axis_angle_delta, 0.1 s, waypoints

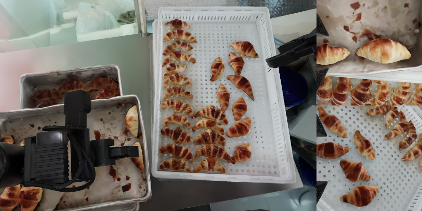R 496 -331 358, 23 40 -89, 61 -77 -19, 63. L 274 107 302, 12 -41 -91, -4 -91 40, 45. Camera 165 36 921, 36 -3 -93, -10 -100 0

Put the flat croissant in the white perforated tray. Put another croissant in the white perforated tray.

right position: 0.0 0.0 0.0; gripper: 6.4
left position: 0.5 -1.0 -2.2; rotation: -0.20 0.93 -0.32 1.5; gripper: 4.4
